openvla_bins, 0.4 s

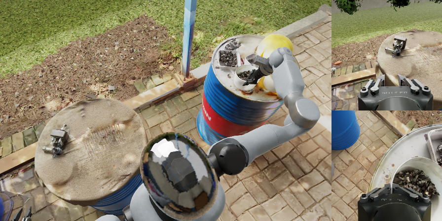R 467 -155 1313, -28 32 90, 28 -87 40, 4. L -542 383 847, -21 -38 90, 97 -21 14, 32. Camera 1117, 0 -50 -87

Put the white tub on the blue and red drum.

128 127 128 129 128 128 90 128 128 128 128 128 128 81
